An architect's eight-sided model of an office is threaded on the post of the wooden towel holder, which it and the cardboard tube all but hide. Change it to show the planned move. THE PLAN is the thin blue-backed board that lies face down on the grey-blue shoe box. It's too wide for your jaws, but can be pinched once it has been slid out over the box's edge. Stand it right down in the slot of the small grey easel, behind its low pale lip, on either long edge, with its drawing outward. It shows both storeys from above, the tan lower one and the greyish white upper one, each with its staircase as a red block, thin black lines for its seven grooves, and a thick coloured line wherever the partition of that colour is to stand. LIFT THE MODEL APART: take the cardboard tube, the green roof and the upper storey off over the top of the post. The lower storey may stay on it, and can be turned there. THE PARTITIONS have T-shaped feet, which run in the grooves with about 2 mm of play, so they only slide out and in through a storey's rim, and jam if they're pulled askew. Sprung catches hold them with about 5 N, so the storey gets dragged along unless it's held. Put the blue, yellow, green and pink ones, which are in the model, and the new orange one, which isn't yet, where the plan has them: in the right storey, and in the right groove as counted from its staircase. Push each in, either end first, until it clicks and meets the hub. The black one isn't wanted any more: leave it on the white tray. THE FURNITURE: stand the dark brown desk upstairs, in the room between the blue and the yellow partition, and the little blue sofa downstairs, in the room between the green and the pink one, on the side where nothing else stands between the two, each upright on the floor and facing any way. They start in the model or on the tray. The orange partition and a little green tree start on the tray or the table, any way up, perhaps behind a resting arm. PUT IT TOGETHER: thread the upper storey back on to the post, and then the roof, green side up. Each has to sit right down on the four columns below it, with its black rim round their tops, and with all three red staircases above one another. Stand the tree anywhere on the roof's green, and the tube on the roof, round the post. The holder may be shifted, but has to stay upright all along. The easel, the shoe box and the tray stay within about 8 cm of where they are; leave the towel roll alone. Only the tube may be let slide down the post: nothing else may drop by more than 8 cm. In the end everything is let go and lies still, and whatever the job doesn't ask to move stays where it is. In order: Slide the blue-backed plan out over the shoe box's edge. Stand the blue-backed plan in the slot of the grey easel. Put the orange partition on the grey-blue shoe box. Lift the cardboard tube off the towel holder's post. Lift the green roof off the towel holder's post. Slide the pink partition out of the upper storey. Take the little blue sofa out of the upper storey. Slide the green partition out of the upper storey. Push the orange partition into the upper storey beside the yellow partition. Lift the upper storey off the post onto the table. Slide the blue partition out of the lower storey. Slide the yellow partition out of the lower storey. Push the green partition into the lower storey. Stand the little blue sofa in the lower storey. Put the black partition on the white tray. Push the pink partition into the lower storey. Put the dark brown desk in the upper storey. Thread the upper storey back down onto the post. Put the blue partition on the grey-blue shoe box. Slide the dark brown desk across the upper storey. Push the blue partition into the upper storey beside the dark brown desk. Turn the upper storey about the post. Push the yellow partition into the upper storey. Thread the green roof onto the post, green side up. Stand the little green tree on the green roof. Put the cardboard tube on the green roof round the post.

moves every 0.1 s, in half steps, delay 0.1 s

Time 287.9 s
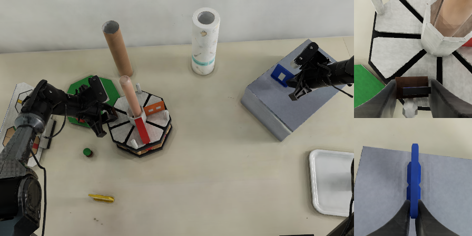C567 R584680355466587536571499570006 L450685334546585523544501410033

R504524502 L516504495498496496490
R504520502 L516504493
R502518502 L516504493
R502518500 L516506493
R502518502 L516504493
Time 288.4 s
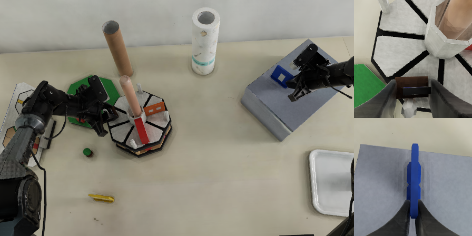C567 R584681355466587536572499570006 L451685334546585525546501411033

R502516500 L514504493
R502510500 L514504493
R500504500 L510504492
L508504492
L504504494
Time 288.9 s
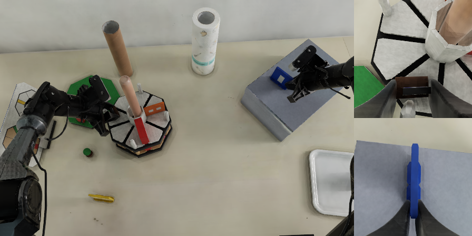C567 R584683355467587536572499570006 L452685335547585526547501412033

L504504494
L502504494
L502504494
L502504494
L502504496
L502502496
L502502496
L500502496
L500502496
L500502496
L500502496
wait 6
R500500500500498500514
R500500500500500500512
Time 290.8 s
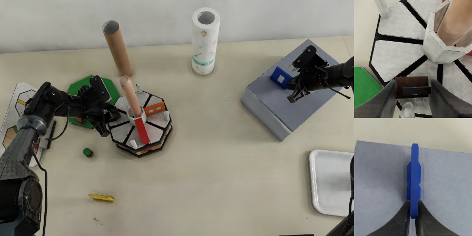C567 R584683355467587536572499570009 L452685334547585525547500412033

R500500500500500500508
hold
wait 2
L500502500500500500525
L500502500500500500525
L500500500500500500520
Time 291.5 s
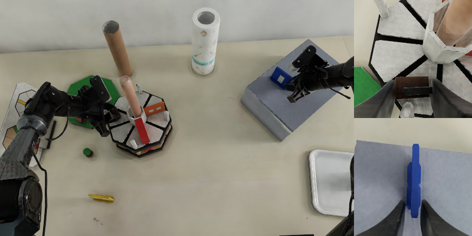C567 R584683355467587536572499570017 L453687332548585522546497411054

L493488514506498502500
L489478524510496502500
L491478524510496502500
L491480522508496500500
R498500502 L493486514506496500500
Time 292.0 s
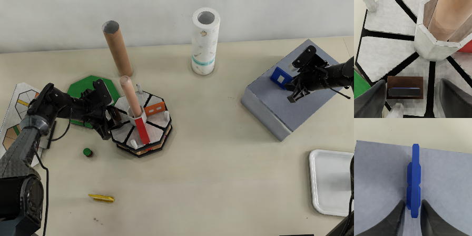C567 R584683355467587536572499570017 L453687332548585521545497411057

R496500506502500502500 L496490508
R492502510506500506500 L498494504
R489502516508500508500 L498496504
R489502516508500508500 L498496502
R491504512506500506500
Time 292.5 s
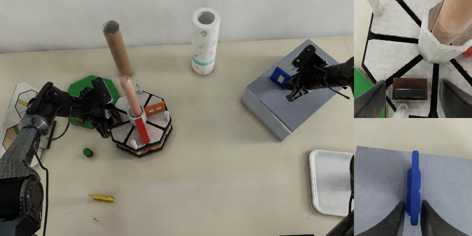C567 R582683357464585538572499570017 L453687333548585522545498411057

R498504502504500504483
R504502496502500502483
R504502496500500500495 L498496500
R504502494500500500495 L496492498
R504492494500500500495 L490482496
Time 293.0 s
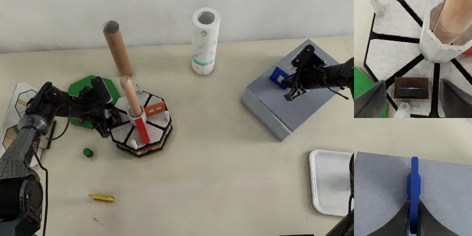C567 R582683357462584539571499570006 L453686333547585523546499411057

R504484494 L486474491
R502468494 L481464485
R504450494 L479460481
R504444496 L481466481
R506446498 L485472481
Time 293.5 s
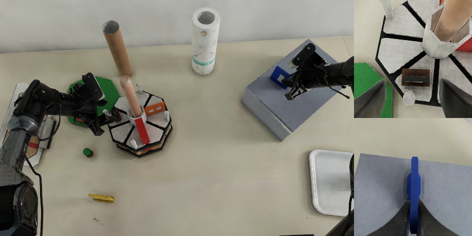C567 R581679357462584539571500570006 L449678333547584525547500412057

R506462496 L491486486
R506476496 L497496488
R508482496 L500502492
R508482498 L500502492
R508482498 L500502492
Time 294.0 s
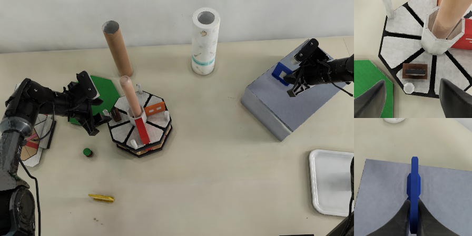C567 R581677357462584539571500570006 L447676332547584525547500412057

R508482498 L500502492
R508486498 L500502494
R506490498
R502496500
hold
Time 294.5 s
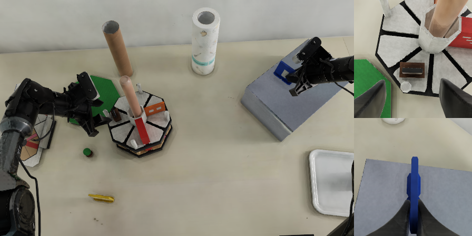C567 R582675357462584540571499570006 L447677331548585523546499411057

hold
hold
L500502504500504502483
L498504510502508502483
L497516512502510502485
L499530512500512502492
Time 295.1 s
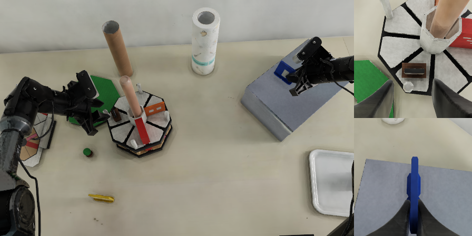C567 R582675357462584540571499570006 L447675332547585524544501410037

L500542508498510500500
L502546506498506500500
L502540504
L502534504
L504526504498500498467
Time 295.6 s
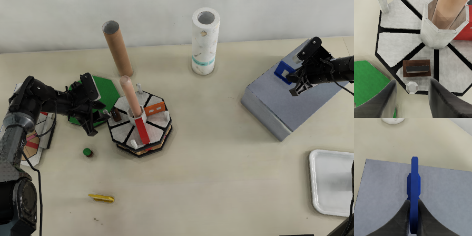C567 R582675357462584540571499570006 L447681333547586521540501408033

L504522502498500498467
L506518500498500498483
L504516500498500498489
L504516500498500498489
L506516500498500498489
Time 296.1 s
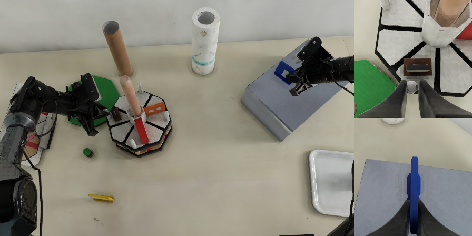C567 R582675357462584540571499570006 L446681333547586521540501408012

L506516500
L504516498
L502514500
L502514500
L502514498
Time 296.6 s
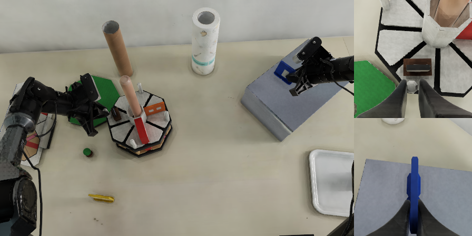C567 R582675357462584540571499570006 L446681333548585522540501408012

L502512498
L500512498
L500512498
L500512498
L500512498
L500512498
L500512498
L500512498
L500512498
L500512498
L500510498
L500508496500496500490
L503506484500482500490
L503504472500468500490
L508504456498448500490
L515506445498438500490
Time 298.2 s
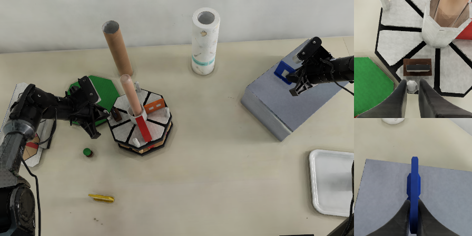C567 R582675357462584540571499570006 L447681330544584531555502416012

L521506439498434500490
L525506439496434498490
L527504445496440498490
L526504449496446498490
L524504455496456498490
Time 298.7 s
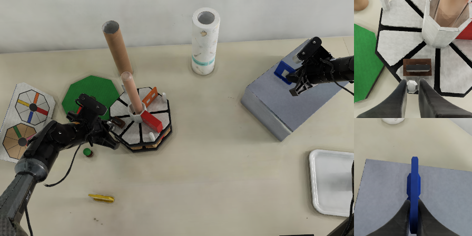C567 R582675357462584540571499570006 L451681321526583549587502451012

L524502459496462498490
L522502463496466500490
L522502465494468500490
L522504467494470500490
L520504467494470500490
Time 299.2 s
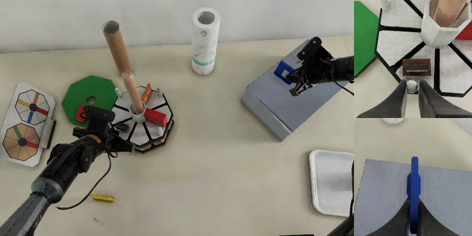C567 R582675357462584540571499570006 L456682317514583554597501475012

L517504469494468500490
L517504469494466502490
L519504469494460502490
L519504471496456502490
L525502475496446502490
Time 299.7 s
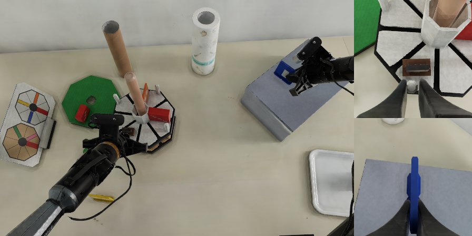C567 R582675357462584540571499570006 L462682312503583555600499497012

L531502477496440502490
L537502482498432502490
L541502484498426500490
L544502492498424500490
L546502496500424500490
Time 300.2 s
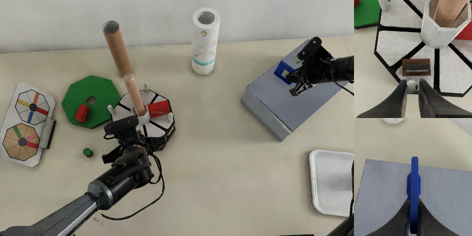C567 R582675357462584540571499570006 L471682310478584550591499541012

L536500498500440500490
L524500497500454500490
L512500497498472500516
L506502496498484500516
L504500496500492500512
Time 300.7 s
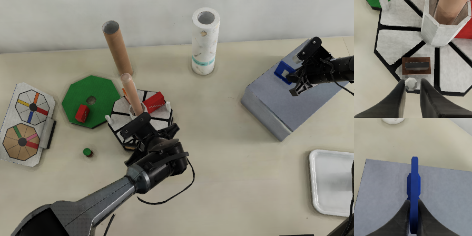C567 R582675357462584540571499570006 L476684309465585539576501565026

L500484502504496498500
L500476506506496498500
L498474508506498498500
L498476506506498498500
L504466498506500496500
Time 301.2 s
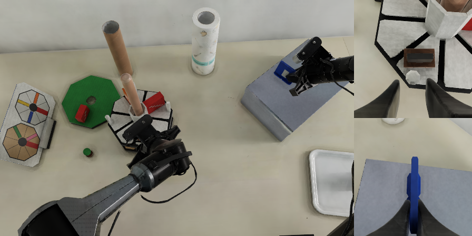C567 R582675357462584540571499570006 L476685309464585538575502566027

L510458492508502492500
L521438481509512488500
L525422471507520482500
L507426476497534488500
L487438485484546493500
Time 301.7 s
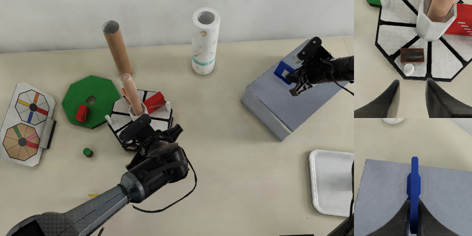C567 R582675357462584540571499570006 L480672305476586545580491560027

L464458498476558503500
L450470508474564505500
L445480514476568505500
L445486514478570505500
L445494516482570503500
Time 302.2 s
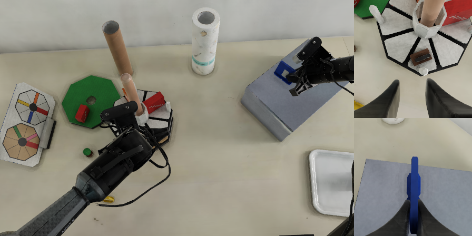C567 R582675357462584540571499570006 L469665306490593535597502524027

L445500516484570503500
L445506518488572501500
L445508518492572500500
L447512520496572498500
L449514522498570496500
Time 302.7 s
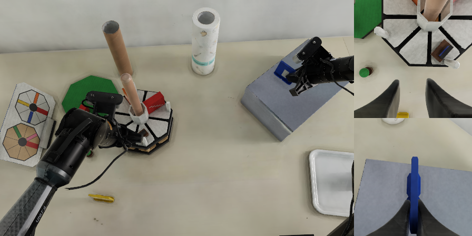C567 R582675357462584540571499570006 L456666310503597525597503476027

L451518526502570494500
L453524528504572492500
L454534532504572490500
L456540534507572488500
L462544538511572484500
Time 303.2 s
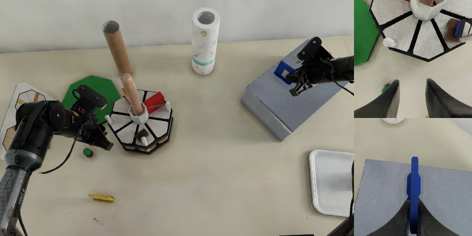C567 R582675357462584540571499570006 L446670314520596520575498434027

L466542540515574483500
L474544541517572479500
L480546539519570477500
L488538534517556479500
L495530526515542481500
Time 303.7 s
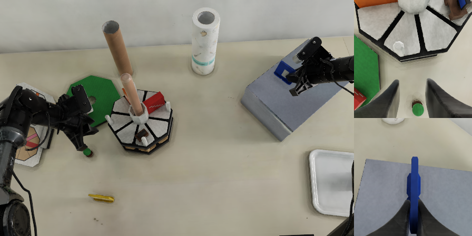C567 R582675357462584540571499570006 L440680321541590514535498406027

L499516516509524486500
L502506510506512492500
L502502506502504496500
L500502504
L500502504
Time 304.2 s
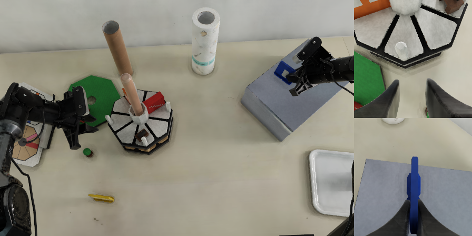C567 R582675357462584540571499570006 L440681323546588512525501403027

L500504502
L500502502
hold
hold
hold
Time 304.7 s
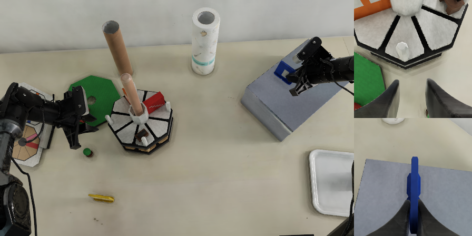C567 R582675357462584540571499570006 L440681323547587512525500403027

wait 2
R484500489496500500495 L506502506
R469500481492502498495 L510504510
R432504457486502493495 L521508519502504500500
R401508435480502491495 L529512525
R381512423480502491495 L537514524
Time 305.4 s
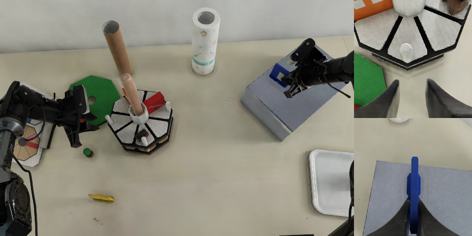C567 R573675351465587534571502570006 L441683325548587512523500403027

R379514422484504489495 L539516522
R383514425490504490495 L539516518500500500500
R383516425494502490495 L539516516
R383516425498500492495 L532514511
R383516425502500494495 L526510511
